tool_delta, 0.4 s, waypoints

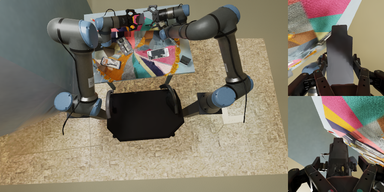R -8 997 810, -96 26 1, 15 59 -79, 88. L -39 980 790, 88 31 36, -14 -56 82, 65. Camera 1118, -1 98 22, 100 1 0

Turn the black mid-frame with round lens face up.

R495496502500499500500 L493504499497492504490
